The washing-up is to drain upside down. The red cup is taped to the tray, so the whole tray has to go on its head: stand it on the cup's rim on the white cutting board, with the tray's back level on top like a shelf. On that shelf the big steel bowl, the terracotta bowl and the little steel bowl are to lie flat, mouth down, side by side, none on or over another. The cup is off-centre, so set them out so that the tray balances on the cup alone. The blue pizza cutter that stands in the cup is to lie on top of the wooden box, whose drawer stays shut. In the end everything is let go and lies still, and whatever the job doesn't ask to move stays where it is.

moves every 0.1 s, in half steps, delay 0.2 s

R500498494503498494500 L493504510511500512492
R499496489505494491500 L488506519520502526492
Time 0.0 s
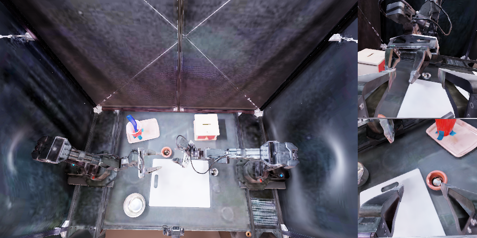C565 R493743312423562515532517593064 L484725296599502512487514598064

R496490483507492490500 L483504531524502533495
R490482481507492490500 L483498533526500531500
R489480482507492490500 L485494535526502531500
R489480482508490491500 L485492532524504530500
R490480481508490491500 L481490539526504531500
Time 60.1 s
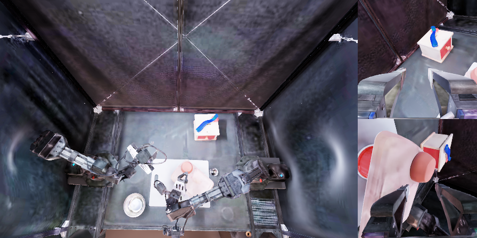C565 R513743282534558574505421561044 L480705311561539569435474572033

R561482536452496511500 L510516492514496499500
R564490549452498511500 L508516494513494498500
R567502552454500512500 L508516494514494496500
R566510549455502514500 L510518492515494498500
R546508530469502510500 L505512494511496499500
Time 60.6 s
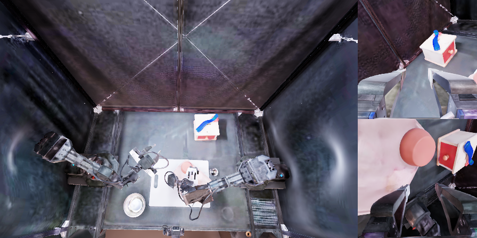C565 R526740288527582550506447584044 L483708309559531574432470567033

R544514529471502511500 L507512495511498499500
R554524530467500510500 L508514497511496497500
R545518527472502510500 L507514495510496498500
R544528526471504511500 L507514495511496499500
R549542520467502513500 L510514492514496496500
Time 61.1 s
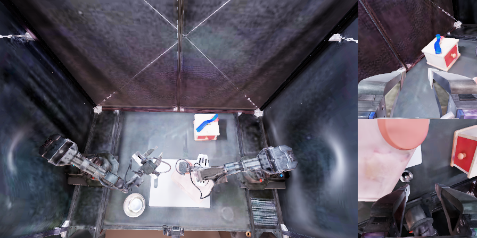C565 R537743296521593529510468594044 L485711308558523578430467563033

R542538516471504511500 L507512495511496497500
R540544512472506513500 L507514495511496497500
R544556505470504513500 L510516495514496496500
R537552504472504513500 L508516494513496498500
R537556504472508513500 L508516494514496496500
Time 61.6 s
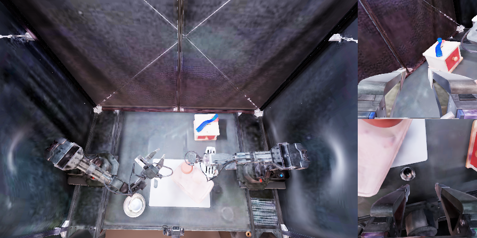C565 R547752299513599508511491599044 L488714306557515580427464559033

R538560497470506513500 L508516494514496494500
R535558497472508513500 L508516494512496495500
R521538497482508508500 L504510496510496498500
R511534494488506505500 L504508498508496497500
R508536491490502505500 L505506497508496494500
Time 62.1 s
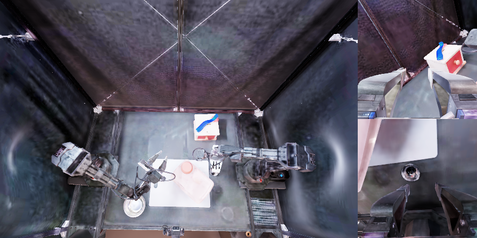C565 R555763300505599489515510598044 L490718305556507582426461554033

R508538491490502505500 L507508495508496494500
R508536494490504502500 L507504495508498494500
R507532495492504500500 L505500497507498495500
R505528494494504500500 L503498497505498494500
R507526495494504500500 L503498497505496494500
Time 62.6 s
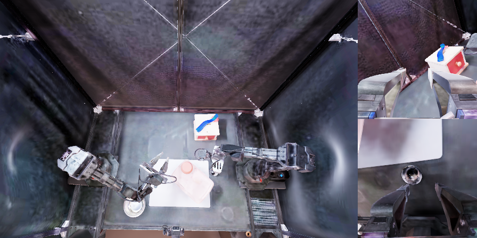C565 R556768298501599484515515598044 L491720304556500583424459551033

R507526495494502500500 L503498497504496496500
R507526495493502499500 L503498497504498496500
R505522497493502499500 L503498497
R504516498 L501494499
R504510498 L500494500
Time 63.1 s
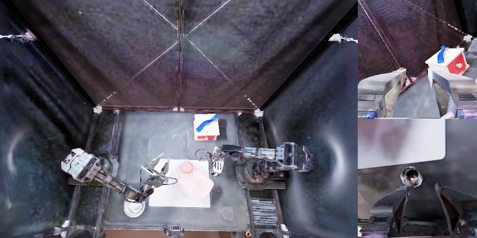C565 R557772298500598482515518597044 L492722303555497583423459549033

R504510498 L499492501
R503510497 L497492500
R503510497 L497492500
R501506499 L499494501
hold
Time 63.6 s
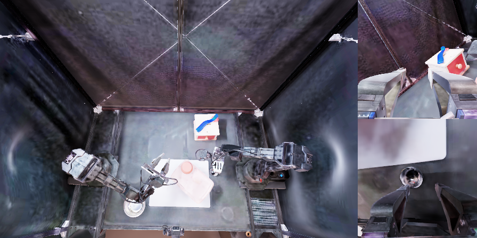C565 R557773297500598481515519597044 L492721303555496583423459549033

hold
hold
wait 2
R500500500500500500482
R501500501500500500482
R501500501500500500490
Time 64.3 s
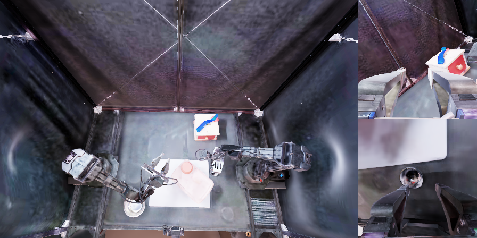C565 R557773297500598480516520597037 L492721303555496584423459549033

hold
hold
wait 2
R500512497
R500522494
R498526493
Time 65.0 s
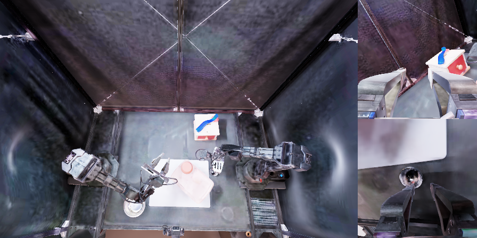C565 R557774298500598480516520597027 L492721303555496584423460549033

R497518495
R498514493
R500514492
R500518492
R500518492
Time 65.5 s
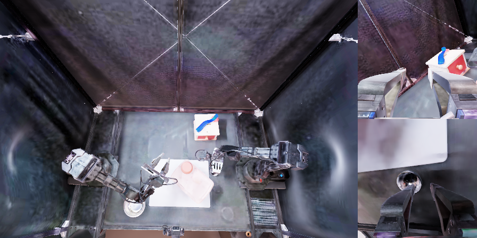C565 R557778297500598480517520597027 L492721303555496584423460549033

R498518493
R498512493
R498506493
R498502493
R500502494
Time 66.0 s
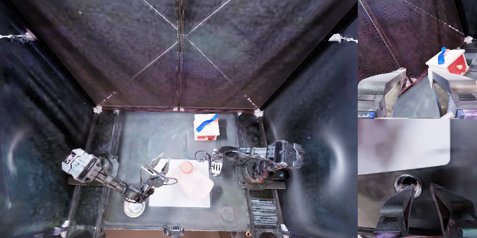C565 R557781297500598480517520597027 L492721303555496584423460549033

R500502494
R501502496
hold
hold
hold
hold
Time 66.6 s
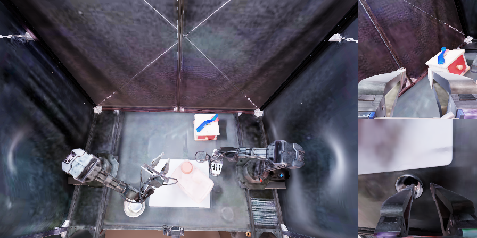C565 R557781296500598480516520597027 L492721303555496584423460549033

hold
R500500500500500500473 L500498500500498500530
R500500500500500500473 L500500497500500500530
R500500500500500500487 L500500500500500500518
hold
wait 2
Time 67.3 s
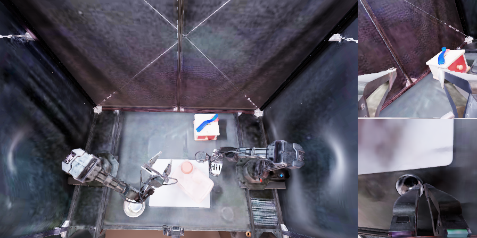C565 R557781296500598480516520597005 L492721303554496584422460549062

hold
R500470500 L498502493
R500440500 L495504488503500500500
R481420510492500509496 L493506481
R463416520482500517496 L494508476
R459424528478504518496 L496512478503500500500
R452426532474504520496 L496512478
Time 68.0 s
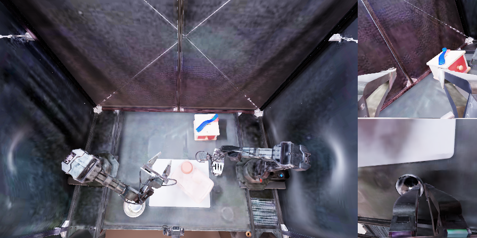C565 R556772296499597475513525596005 L491721301554495584422460548062

R447428533473502521496 L495512479
R451438531475504518496 L496510480
R448442528474504520496 L496510480503500503500
R441436530471502523496 L495512479
R449444527474502520496 L496512480
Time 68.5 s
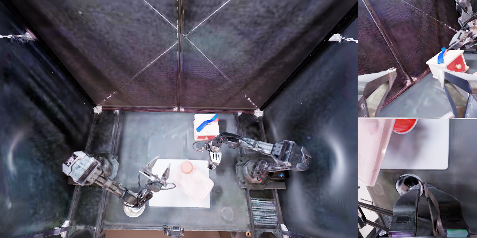C565 R548758301488589457508545589005 L490721298554494584421460547062

R445444526474502520496 L496512480504500501500
R436440523471500523496 L493510481
R444448520476500521496 L495510482
R442448520474502523496 L496510480
R433442518472500526496 L496512480503500500500
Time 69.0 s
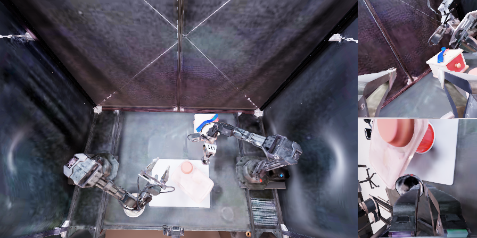C565 R537748306477576439500563578005 L489722295553493584421459546062

R443448516477500522496 L496510483
R438452515476500521496 L495510482
R428450511473500524496 L493512481
R438456509477500522496 L496510483503500503500
R435458504476500524496 L496510483
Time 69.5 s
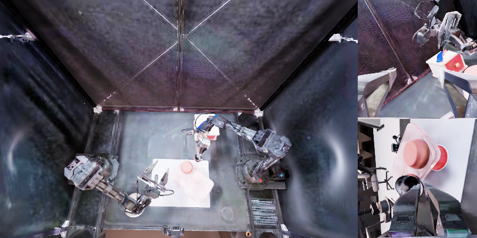C565 R524740307469558425490577564005 L488723292553492584421459546062

R425460500474500525496 L495510482504498501500
R433462497477500522496 L496510483
R431464490476498524496 L495510485
R423462487473498527496 L496510486
R430464488476498524496 L496510486
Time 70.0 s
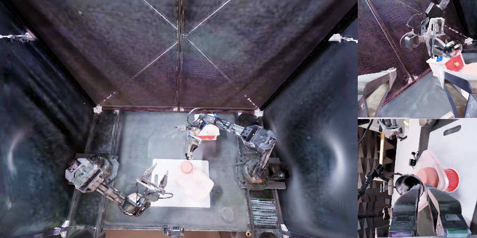C565 R511736307462539416480585548005 L487724290552490585420459544062

R428464487477498525496 L500508492
R430464488477498525496 L501508496503500500500
R436464488479498524496 L503508497
R457466491485498519496 L503506497
R464468495490500518496 L506504505
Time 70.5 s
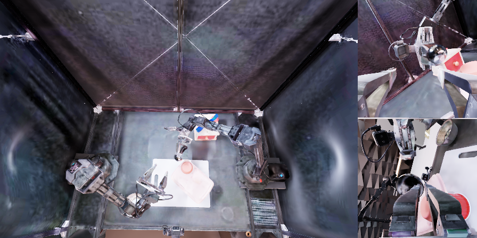C565 R496733304459517410468590531005 L487725288552490585420459544062

R466468496490500518496 L509504511
R467468495490500518496 L509504514
R471468493491500516496 L508504515
R477468496492500515496 L506504511
R480468498494500513496 L506504511
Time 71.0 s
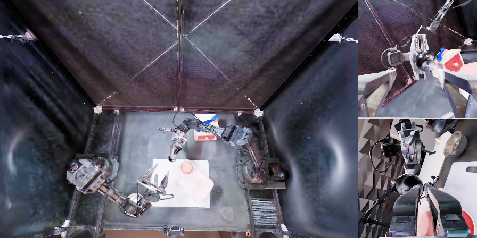C565 R489732303458506409463590523005 L488724290552489585420459544062

R481468497495500514496 L505502510
R483468498495500514496 L503502511
R483468495495498514496 L503502511
R489470498498498511496 L502502510
R494468500499498510496 L500502506
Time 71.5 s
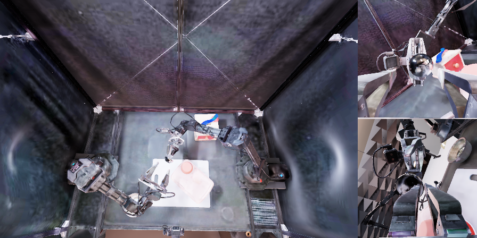C565 R486732302458499409459589518005 L489724291552489585420459544062

R497470503500500508496 L499502504
R499470501500500508496
R499472501500500508496
R499472501502500507496 L499502504
R499476501502500507496 L499502504
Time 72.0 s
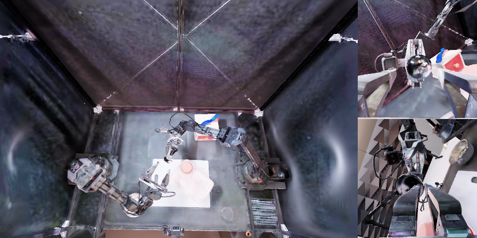C565 R485731302458498409458589517005 L490724291552489585420459544062

R500478500502500507496
R500482500
R500484500
R501488499
R501494499
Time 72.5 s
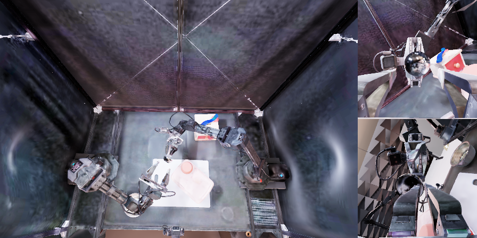C565 R485729302458497409456588517005 L490725292552489585420458544062

hold
hold
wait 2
L508496512503498500500
L515494522503496500500
L517494529503494500500
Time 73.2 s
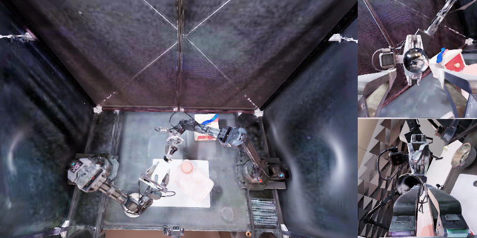C565 R485728302458497409455587518005 L490724292552489585420458544062

L512498519
L513498512501496499500
L513498509
L515498511501496501500
L515500513
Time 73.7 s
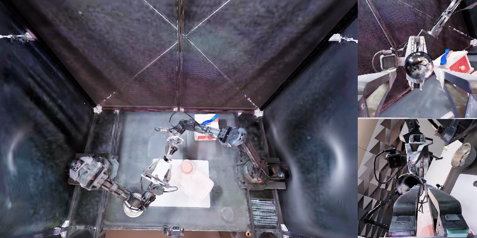C565 R485728302459497409455587518005 L492723297549487586418459541062

L515500511503496500500
L515500511
L512500505
L509502502
L508502497
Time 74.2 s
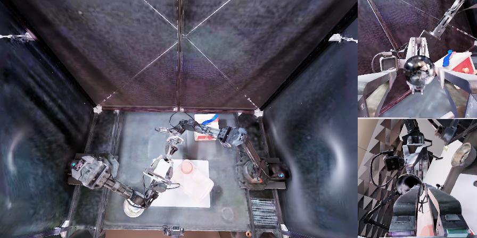C565 R485728302459497409455587518005 L493723301547486587417459538062

L508502497
L505502497
L505502497
L504502498
hold
hold
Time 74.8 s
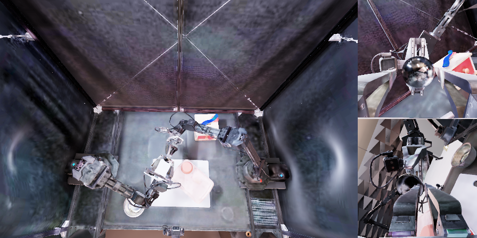C565 R485728302459497409455587518005 L494723301547486587417458538062

hold
hold
L500500500500500500460
L500500500500500500460
L500500500500500500460
L500500500500500500460
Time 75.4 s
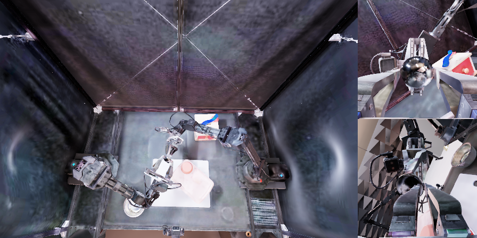C565 R485728302459497409455587518005 L494723300547486587418458538051

L500500500500500500460
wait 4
R500500500499500499522
R500500500501500499522
R500500500500500500516
hold
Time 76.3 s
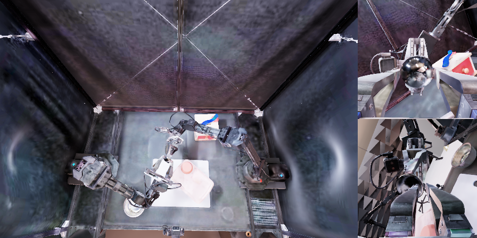C565 R485728302458497409455587518023 L494723300547486587418458538051

hold
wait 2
R513502525
R524500548
R514514545510508495500 L479500484489498501490
R500530530519518493500 L459500468477498501490
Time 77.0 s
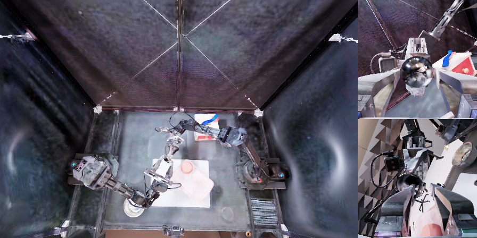C565 R487728303460497408455588517026 L494723300547486587418458538051

R482538490526520489500 L438498455467498500490
R472538456529520489500 L425496452465498501490
R472532451525514490500 L433500464470498503490
R470528441524512492500 L435506477473498503490
R468524439525512493500 L435512482475498504490
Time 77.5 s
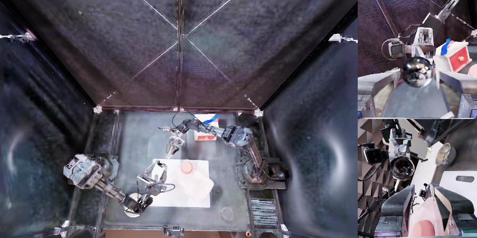C565 R484735301449515416465586537026 L484724294545505589417465544051

R465524434525514493500 L432512482472500504490
R476516452517508496500 L453508487480500501490
R475512450515508495500 L457514491480500501490
R470512446518510492500 L454520494479500503490
R464512435521512492500 L447522493475502504490
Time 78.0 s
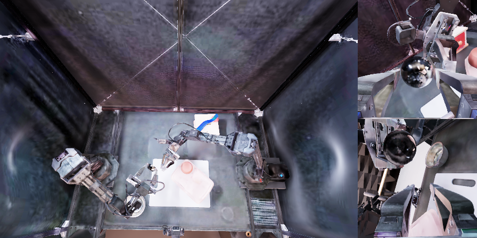C565 R478739288444530423473581552026 L473726291543522588417472548051

R477510445517506493500 L461516492482502502490
R479508443514506494500 L461520495482502502490
R477506442515510492500 L457526497478504504490
R472506432518512492500 L453530495475504504490
R480502444515506495500 L466522496483504504490
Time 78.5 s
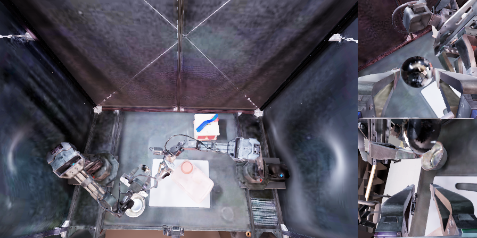C565 R472740276441543432482575563026 L464730290543537583418478552051

R481496443515504498500 L466524499482504505490
R479492443517508499500 L462530501476506506490
R477488433518510500500 L459534501472506504490
R484484419519506503500 L465538501471508506490
R488482417517504505500 L470542500469510507490
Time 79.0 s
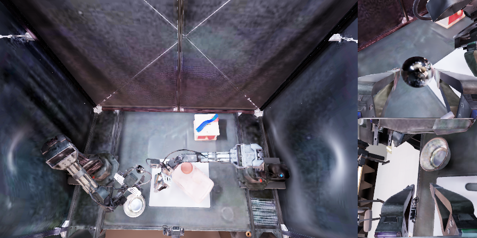C565 R469742260440553441489568572026 L457735290544553573420487558051

R491480435513502506500 L476538500474508509490
R495478437512500508500 L494538500474508514490
R496472435512498508500 L513540501471508517490
R497474449509498508500 L513534504480506514490
R500466446507494507500 L534522495477506517490
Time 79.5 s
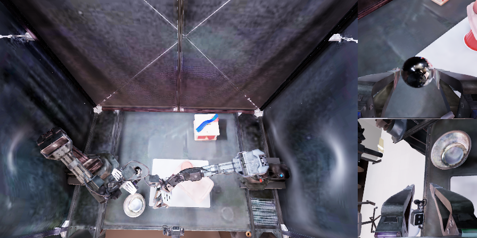C565 R470740243439558446489561578026 L455742288544571555425496566051

R500464443510494504500 L555516487471510523490
R498468458507494504500 L548508492478506515490
R502466450512496505500 L555500490481504515490
R502468450514502502500 L564496482481508521490
R502468456513502504500 L559496488484504518490
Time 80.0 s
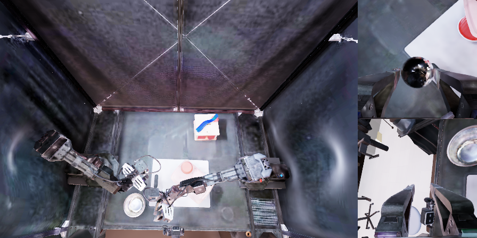C565 R472736232442561447486557581026 L463745287536584540429497570051

R507474450512506511500 L560494490484502518490
R510482450512512514500 L569488484483506519490
R508486459509510514500 L556492486487504515490
R517500454501506520500 L558490490487504515490
R520506454492510527500 L569486486484508518490
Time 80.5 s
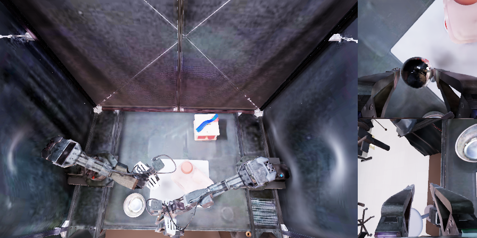C565 R475732220438564455490551585026 L477744285524592529433495574051

R516506461490510526500 L559488488487506515490
R526514453487506529500 L558488493487506515490
R531522453485506535500 L563486487485508516490
R530522460481506539500 L570488488484510518490
R527522470478506539500 L572488492482510517490
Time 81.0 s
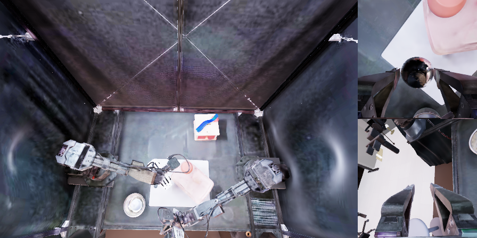C565 R482735211424547454486557581026 L490742282513597519439493579051

R522522469480492531500 L568494494482512517490
R521530462484478521500 L563498492481512515490
R515526465492468512500 L551504492484512512490
R505524480497464506500 L539506492486510509490
R503520481504466498500 L525508493492504503490
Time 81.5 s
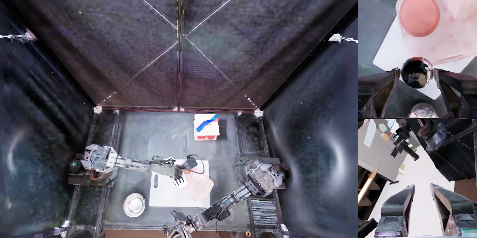C565 R489734203421521442467566568026 L504744281500600507447494585050

R504516477508470494500 L514508494
R505512470510476495500 L508504494
R499508477508484497500 L505508494
R489506488508492497500 L503514494
R486504495508496497500 L500518494
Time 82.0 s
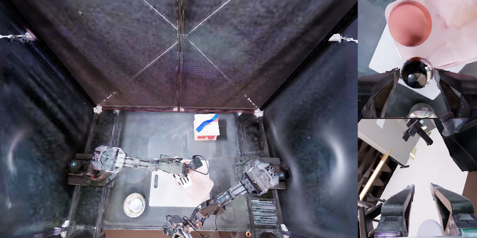C565 R491735198435525428457566562026 L507747281498600504449495586050

R484502497508498497500 L498518496
R483498498507498498500 L498518496
R483496498507498498500 L497516495
R484494497 L498514496
R486496498 L497510495
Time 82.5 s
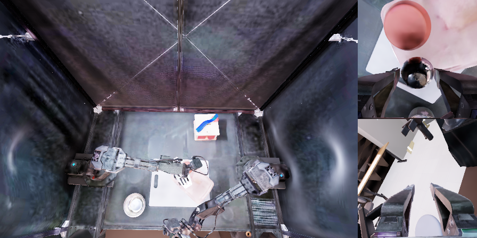C565 R490735197437532429459564565026 L507750281498600504449495586050

R489498498 L496504496
R490500499 L497500495
R492500500 L498498496
R492500500 L498498496
R492500500 L498498496
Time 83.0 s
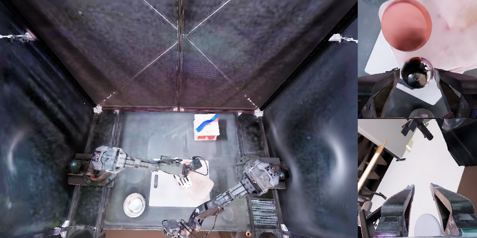C565 R489734197438533429459563566026 L507752281498600504449495586050

R492502500 L500496497
R494508500
R497508500 L499496499
R499508499
R499504499 L500496500
